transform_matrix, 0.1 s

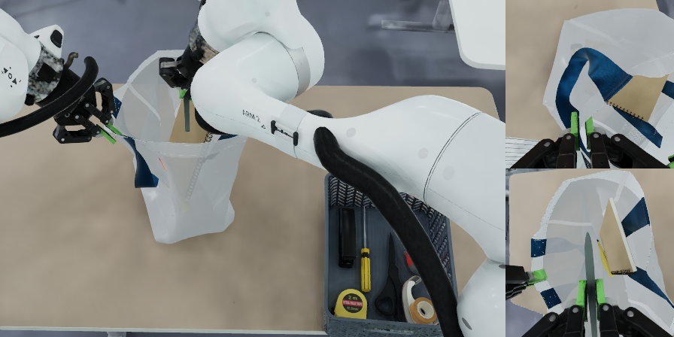R 566 87 307, 30 36 -88, 14 -93 -34, 9. L 535 230 228, 9 -43 -90, 66 -65 38, 7. Camera -97 -26 1045, 56 0 -83, 0 -100 0
right matrix: 0.944 0.144 0.296 0.566 0.027 -0.931 0.365 0.087 0.328 -0.336 -0.883 0.307; gripper: 0.009
left matrix: 0.748 0.657 0.094 0.535 0.626 -0.651 -0.431 0.230 -0.222 0.381 -0.898 0.228; gripper: 0.007

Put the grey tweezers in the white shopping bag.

right matrix: 0.941 0.152 0.301 0.574 0.028 -0.925 0.380 0.099 0.336 -0.349 -0.875 0.297; gripper: 0.000
left matrix: 0.748 0.657 0.094 0.535 0.626 -0.650 -0.431 0.230 -0.222 0.381 -0.897 0.228; gripper: 0.000
